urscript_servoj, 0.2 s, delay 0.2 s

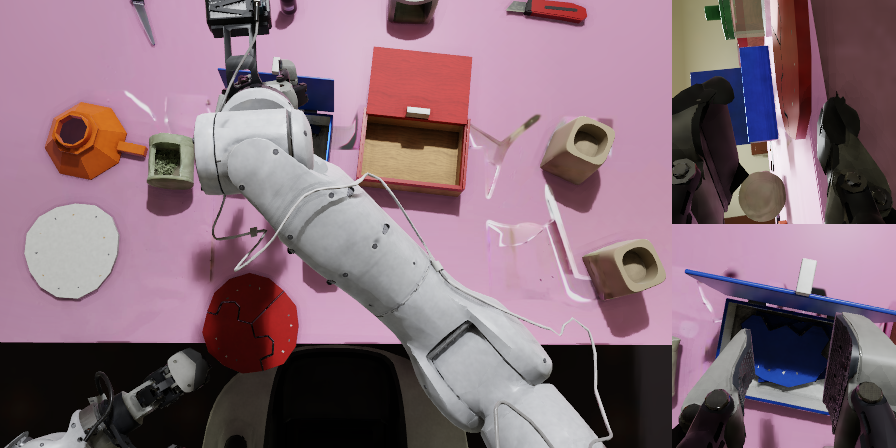R joints -38 -106 44 -69 -88 42 78, 541 99 213, 64 7 -77, 11 -99 0, 37. L joints 112 -43 -56 -78 154 56 24, 167 208 21, 56 -82 -14, -9 11 -99, 38. Camera 229 3 925, 17 0 -98, 2 -100 0
servoj([-0.6634, -1.8442, 0.7622, -1.2046, -1.5339, 0.7369, 1.3627]) # right
rq_move(176) # right
servoj([1.9567, -0.7536, -0.9776, -1.3634, 2.6955, 0.9704, 0.4171]) # left
rq_move(173) # left

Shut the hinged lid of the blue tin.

rq_move(174) # right
servoj([1.9552, -0.8241, -1.0411, -1.2983, 2.7027, 0.9856, 0.5053]) # left
rq_move(171) # left
